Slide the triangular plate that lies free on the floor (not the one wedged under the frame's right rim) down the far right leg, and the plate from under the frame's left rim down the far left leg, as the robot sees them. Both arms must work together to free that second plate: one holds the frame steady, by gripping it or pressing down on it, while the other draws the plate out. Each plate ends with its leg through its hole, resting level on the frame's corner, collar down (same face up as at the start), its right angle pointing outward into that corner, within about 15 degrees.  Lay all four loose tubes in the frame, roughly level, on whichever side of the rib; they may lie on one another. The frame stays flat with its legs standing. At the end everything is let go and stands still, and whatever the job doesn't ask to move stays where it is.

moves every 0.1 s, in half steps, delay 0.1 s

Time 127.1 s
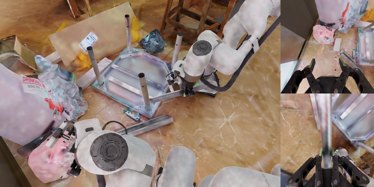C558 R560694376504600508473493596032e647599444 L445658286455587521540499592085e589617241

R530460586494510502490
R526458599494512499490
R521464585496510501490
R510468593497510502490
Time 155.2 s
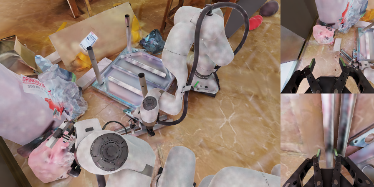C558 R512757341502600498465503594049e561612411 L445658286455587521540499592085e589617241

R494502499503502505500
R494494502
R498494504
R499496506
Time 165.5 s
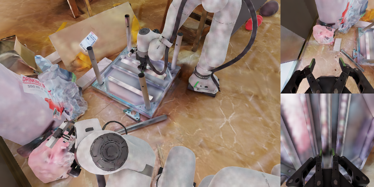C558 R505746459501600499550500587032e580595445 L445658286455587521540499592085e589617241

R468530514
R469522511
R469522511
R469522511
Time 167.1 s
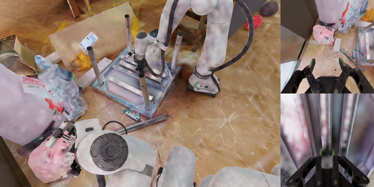C558 R501754461500600500550500587032e571600447 L445658286455587521540499592085e589617241

R504496499
R504496499
R504496499
R504496499
R504496499
R504496499
R504496499
R504496499
R504496499
R504496499
R504496499
R504496499
R504496499
hold
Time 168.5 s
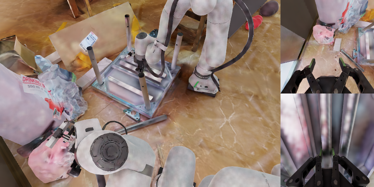C558 R501754460500600500550500587032e571600447 L445658286455587521540499592085e589617241

hold
hold
hold
hold
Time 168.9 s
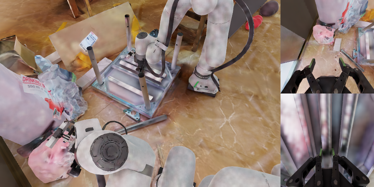C558 R501754460500600500550500587032e571599447 L445658286455587521540499592085e589617241

hold
R497504499
R497508499
R497512499500500500514
R497516499500500500514
R497516499500500500514
R499516498499500498510
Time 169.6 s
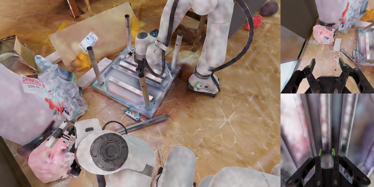C558 R501754461499600500550501587041e571599447 L445658286455587521540499592085e589617241

R502516499
R502516499
R501496497
R498474494
R491434477501496497500
R487394460502494496500
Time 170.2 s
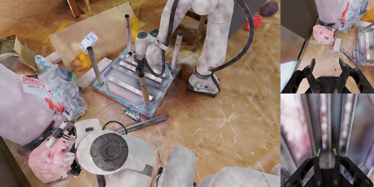C558 R501753461499600500550501587046e573599446 L445658286455587521540499592085e589617241

R474372430503490498500
R467364404506490498500
R465390395506490498500
R466418397505490497500
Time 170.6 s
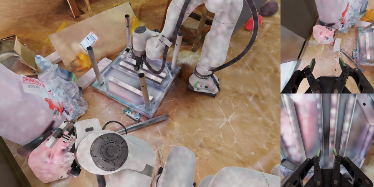C558 R497736453498600502545499589046e583594442 L445658286455587521540499592085e589617241

R468442406504490495500
R474466433504494495500
R470472434504494495500
R468470428504492495500
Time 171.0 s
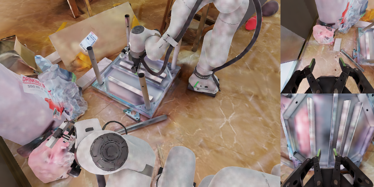C558 R493726440497600504540497592046e590592439 L445658286455587521540499592085e589617241

R464464415504492495500
R469470426504494495500
R469470422504492495500
R469472419505490494500
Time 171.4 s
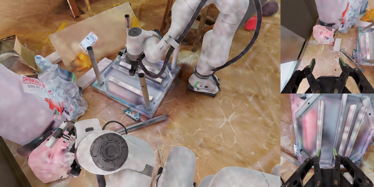C558 R489721430497600506535496594046e590592437 L445658286455587521540499592085e589617241

R465472410505490494500
R469480422504492492500
R468484418504490492506
R466488414504490492506
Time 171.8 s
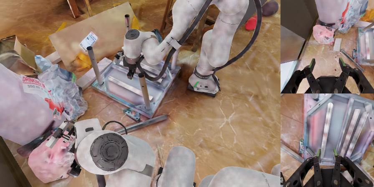C558 R486716420496600508529493595046e589592435 L445658286455587521540499592085e589617241

R464488404504488492505
R467494416504490492500
R468498410503488491500
R470500406503486491500
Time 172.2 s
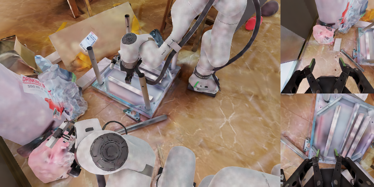C558 R483712410496599510522491597052e587593433 L445658286455587521540499592085e589617241

R471502396505484489500
R474504411504488492500
R479510408504486492507
R483516403506484491507
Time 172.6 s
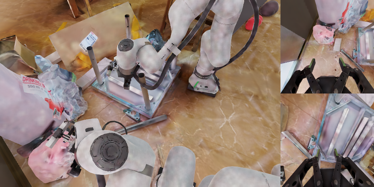C558 R480711398497599511514489598052e582594431 L445658286455587521540499592085e589617241

R487518395506480491507
R489518409506484491500
R498526407506484491500
R505532407507482493500
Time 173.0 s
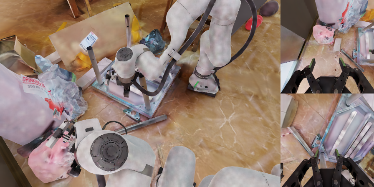C558 R480711386497599514503486599059e578596428 L445658286455587521540499592085e589617241

R512538400507480493500
R512534414505484494500
R522540418505484494500
R528544420507482496500
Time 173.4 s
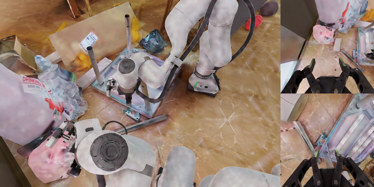C558 R482714375496599516492484598059e575599425 L445658286455587521540499592085e589617241

R535550416508480494500
R530544427507484496500
R533552427505486497500
R534558429506486498500
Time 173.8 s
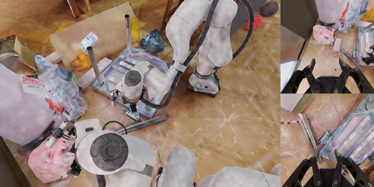C558 R488719366495598519482481596059e573600422 L445658286455587521540499592085e589617241

R540566424506482498500
R536560435503486498500
R533570441502490499500
R525572454502492499500
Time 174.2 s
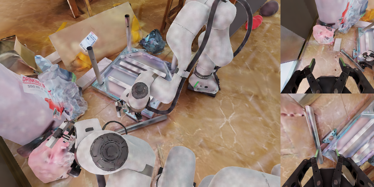C558 R493725359493597521473478594059e571602418 L445658286455587521540499592085e589617241

R522574461502494499500
R521570464502494499500
R521562467
R515546473
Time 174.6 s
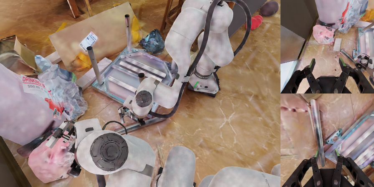C558 R496733355492597522469477592059e568605416 L445658286455587521540499592085e589617241

R510542479
R506538484
R504538485502500499500
R504540485
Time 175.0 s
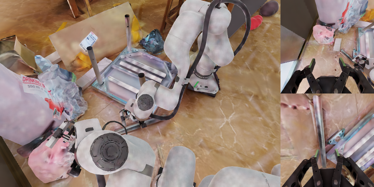C558 R497736353492597522468477592059e566606414 L445658286455587521540499592085e589617241

R506542484
R505542482
R505540482
R503534483
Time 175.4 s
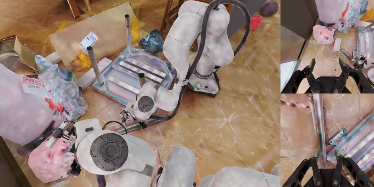C558 R497739353492597522467476591059e565607414 L445658286455587521540499592085e589617241

R502528484
R502524484
R502520484
R500518486
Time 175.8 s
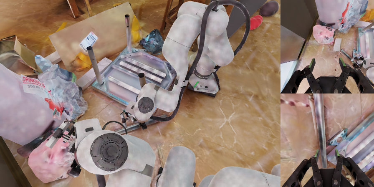C558 R498741353492597522467476592059e564608413 L445658286455587521540499592085e589617241

R498514487
R494508492
R495502496
R496498501
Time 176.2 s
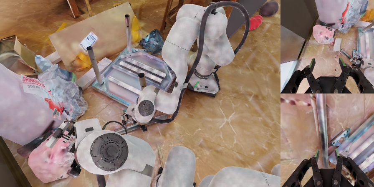C558 R498744351492597523468476592059e563610411 L445658286455587521540499592085e589617241

R499496503
R502496503
R503496505
R503496505
R503496505
R503496505
R503496505
R503496505
R503496505
R503496505
R503496505
R503496505
R502496503
R504496502
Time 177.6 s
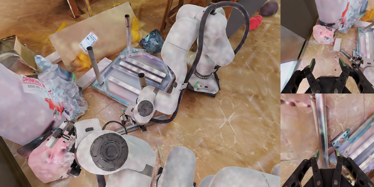C558 R497744351492597523468476592059e563610411 L445658286455587521540499592085e589617241

R504498502
R504500502
hold
hold
